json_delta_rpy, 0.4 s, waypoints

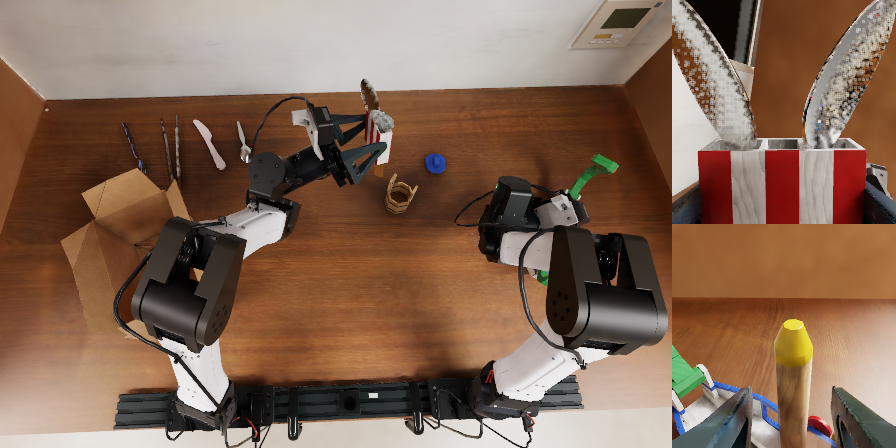R 321 -463 102, 7 -98 -18, -100 -7 1, 39. L 427 -45 286, 30 -91 28, -95 -25 19, 66. Camera 67 31 793, 36 -2 -93, -3 -100 0

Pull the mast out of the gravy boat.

{"right": {"position": {"x": 0.3, "y": 0.1, "z": -1.2}, "rotation": {"roll": 0.1, "pitch": -0.1, "yaw": 0.1}, "grip": 0.33}, "left": {"position": {"x": 0.0, "y": 0.0, "z": 0.1}, "rotation": {"roll": 0.0, "pitch": -0.1, "yaw": 0.0}, "grip": 0.64}}
